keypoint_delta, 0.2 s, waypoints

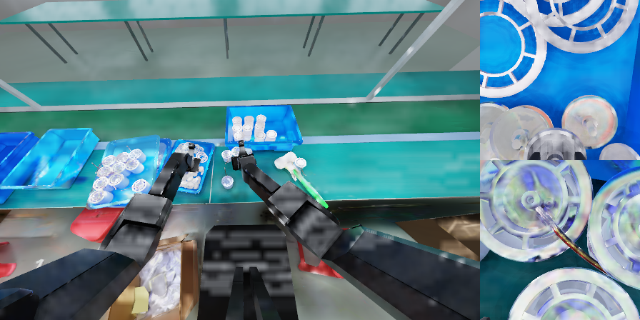R 1 638 363, -12 83 55, 98 2 19, 67. L -252 648 328, 2 97 25, 100 0 -8, 16. Base. Camera 692, -1 87 50, 100 1 0

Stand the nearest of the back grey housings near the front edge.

R497498501494499500503498503 L500500500504500500496500500 B500500500
